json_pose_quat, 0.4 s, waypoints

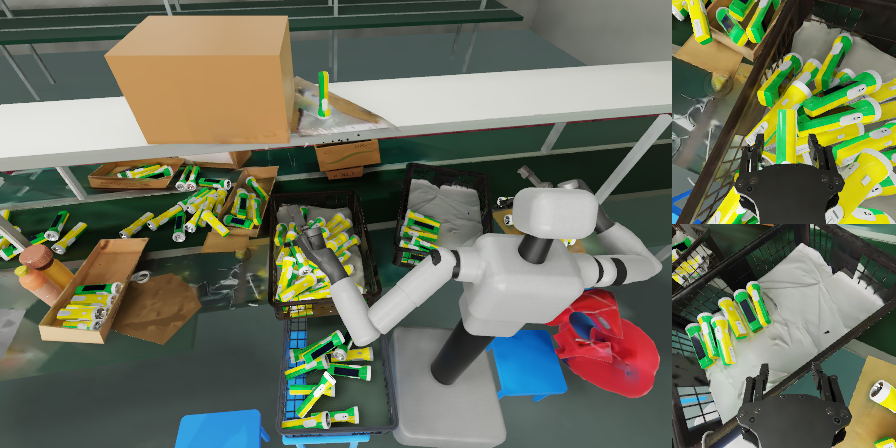R 452 -133 225, 41 60 -68, 70 -69 -18, 58. L 245 719 169, 54 41 -74, 52 -85 -9, 60. Camera -573 515 1195, 67 3 -74, 5 -100 1
{"right": {"position": [0.452, -0.133, 0.225], "rotation": [0.229, -0.858, -0.324, -0.327], "gripper": 0.058}, "left": {"position": [0.245, 0.719, 0.169], "rotation": [0.136, -0.901, -0.238, -0.337], "gripper": 0.060}}

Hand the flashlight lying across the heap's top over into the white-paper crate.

{"right": {"rotation": [0.228, -0.858, -0.324, -0.327]}, "left": {"position": [0.254, 0.728, 0.113], "rotation": [0.130, -0.912, -0.235, -0.310], "gripper": 0.053}}
